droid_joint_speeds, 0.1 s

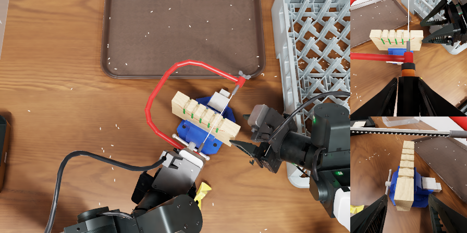R joints 8 68 23 4 -44 -34, 267 -101 133, 46 75 -47, 87 -49 6, 54. L joints -72 55 40 -33 -28 -29, 166 19 194, 65 -40 -65, -52 -85 0, 24. Camera 27 29 897, 34 1 -94, 0 -100 -1

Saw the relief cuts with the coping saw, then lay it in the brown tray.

[0.26, 0.31, -0.04, 0.55, 0.21, 0.25, 0.49, 0.04, 0.01, -0.10, 0.04, 0.07, 0.00, 1.00]
